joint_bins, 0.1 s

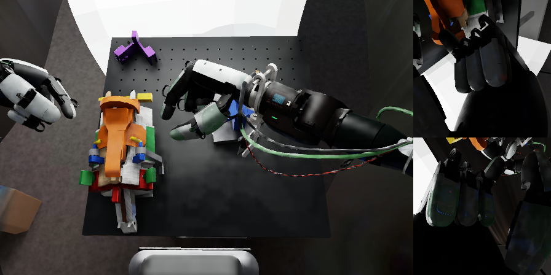R joints -20 -72 64 -24 12 17, 389 79 182, -45 89 4, -88 -45 17, 24, tips 40 96 68, 43 49 76, 23 76 1, 39 72 -12, 53 71 -25. L joints 15 -59 116 131 -79 -137, 408 273 179, -20 -97 11, 44 -19 -88, 25, tips 33 -98 76, 36 -51 82, 15 -76 10, 30 -76 -4, 44 -76 -15. Camera 144 0 700, 39 3 -92, 2 -100 -3

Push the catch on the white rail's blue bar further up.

131 134 128 98 130 157 80 128 128 128 128 128 128 128 128 128 128 128 128 128 128 128 123 125 136 132 122 130 83 128 128 128 128 128 128 128 128 128 128 128 128 128 128 128
